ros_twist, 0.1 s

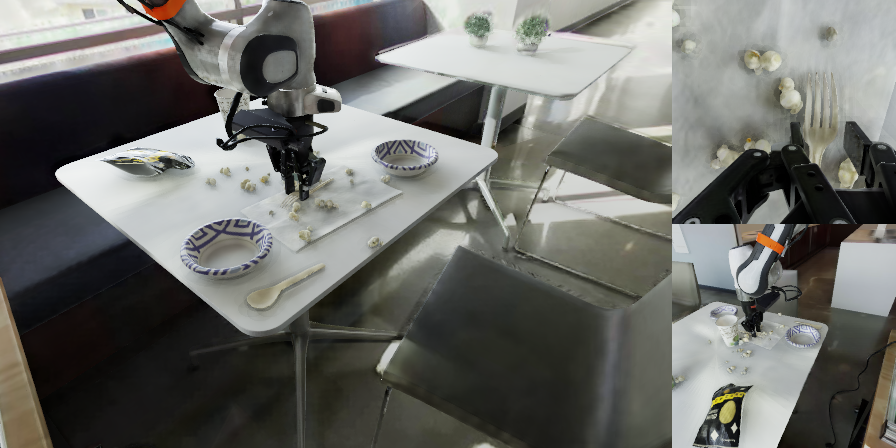R 625 108 23, -2 0 -100, -18 98 1, 36. Camera 218 -531 473, 51 64 -58, 78 -63 -2

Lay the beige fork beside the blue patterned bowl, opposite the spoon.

twist: {linear: {x: 0.000, y: 0.000, z: 0.000}, angular: {x: 0.00, y: 0.00, z: 0.00}}
gripper: {position: 0.036}
